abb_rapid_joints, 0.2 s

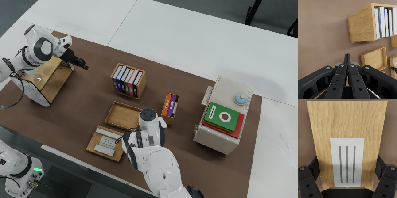R joints 28 -7 1 -149 -1 140 27, 370 -195 24, 0 -1 -100, 9 -100 1, 80. L joints -16 -2 9 -120 -38 128 23, 591 290 201, 21 -50 -84, -14 -87 48, 1. Camera 5 -341 1189, 46 19 -87, 38 -93 0
T_ROB_R: MoveAbsJ [28.1,-7.0,0.8,-148.7,-1.3,140.5,26.5], vmax, fine, tool0;
T_ROB_R: g_MoveTo 79.9;
T_ROB_L: MoveAbsJ [-16.0,-2.2,9.2,-120.2,-38.5,127.7,23.3], vmax, fine, tool0;
T_ROB_L: g_MoveTo 1.0;

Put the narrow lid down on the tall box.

T_ROB_R: MoveAbsJ [26.2,-16.2,-1.2,-147.7,-3.8,135.7,23.8], vmax, fine, tool0;
T_ROB_R: g_MoveTo 40.2;
T_ROB_L: g_MoveTo 1.3;
